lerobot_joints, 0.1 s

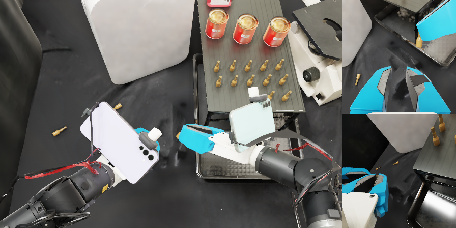R joints -2 64 -40 66 52 85, 302 -66 200, 52 69 -51, 41 -72 -56, 6. L joints -47 65 -53 15 41 127, 285 21 174, 56 -40 -72, -70 -69 -16, 25. Camera 47 -20 886, 40 -1 -92, 1 -100 2
{"right_j1.pos": -1.9, "right_j2.pos": 64.2, "right_j3.pos": -40.5, "right_j4.pos": 66.5, "right_j5.pos": 52.1, "right_j6.pos": 85.0, "right_grip.pos": 4, "left_j1.pos": -47.0, "left_j2.pos": 65.2, "left_j3.pos": -52.8, "left_j4.pos": 15.5, "left_j5.pos": 41.2, "left_j6.pos": 127.5, "left_grip.pos": 18}

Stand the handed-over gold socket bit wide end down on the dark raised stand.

{"right_j1.pos": -4.9, "right_j2.pos": 61.1, "right_j3.pos": -44.3, "right_j4.pos": 58.6, "right_j5.pos": 50.8, "right_j6.pos": 90.4, "right_grip.pos": 0, "left_j1.pos": -45.3, "left_j2.pos": 67.6, "left_j3.pos": -51.3, "left_j4.pos": 21.9, "left_j5.pos": 41.3, "left_j6.pos": 125.8, "left_grip.pos": 18}
